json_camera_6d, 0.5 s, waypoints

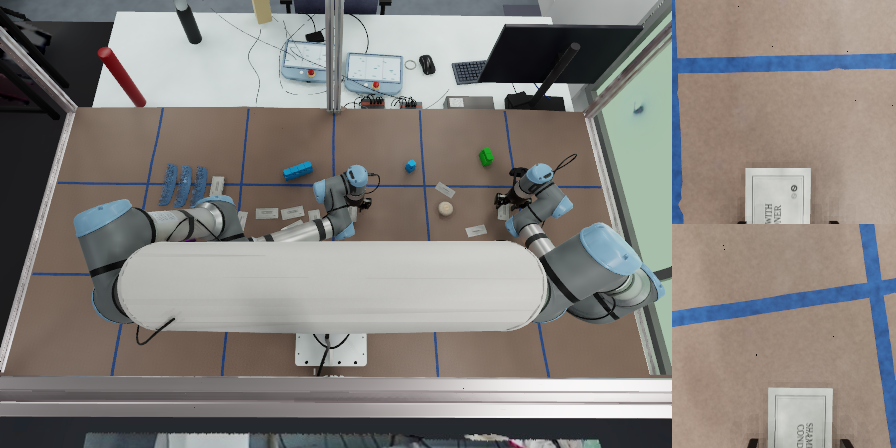R 714 -70 1684, -1 35 94, 99 16 -5, 59. L 71 -62 1673, 0 35 94, 100 4 -1, 59. Camera 1564, 1 -35 -94
{"right": {"position": [0.714, -0.070, 1.684], "rotation": [0.169, -0.923, 0.346, 0.985, 0.164, -0.045], "gripper": 0.059}, "left": {"position": [0.071, -0.062, 1.673], "rotation": [0.045, -0.937, 0.347, 0.999, 0.044, -0.012], "gripper": 0.059}}

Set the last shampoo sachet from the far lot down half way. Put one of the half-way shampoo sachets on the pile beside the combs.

{"right": {"position": [0.715, -0.065, 1.690], "rotation": [0.169, -0.922, 0.347, 0.985, 0.164, -0.046], "gripper": 0.058}, "left": {"position": [0.064, -0.056, 1.679], "rotation": [0.045, -0.937, 0.347, 0.999, 0.044, -0.011], "gripper": 0.058}}
